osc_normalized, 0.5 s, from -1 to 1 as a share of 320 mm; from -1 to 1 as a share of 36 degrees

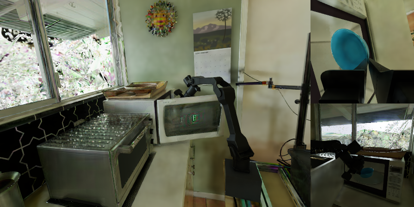R 369 -343 208, 60 -22 -77, -76 17 -63, 2. Camera 103 754 499, 38 -90 -22, -92 -37 -7

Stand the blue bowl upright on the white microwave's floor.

[0.062, 0.075, -0.134, 0.095, -0.006, 0.148, 1.00]
